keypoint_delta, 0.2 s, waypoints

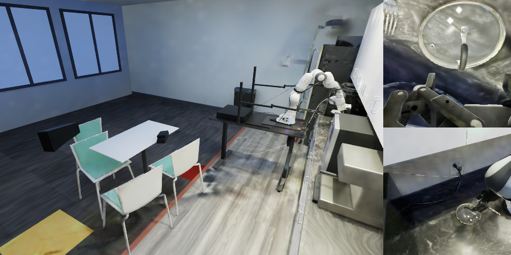R 1846 926 2290, 52 85 5, -11 0 99, 88. Camera 1048, 0 41 91, 100 0 0

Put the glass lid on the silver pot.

R516518501498500515501500486
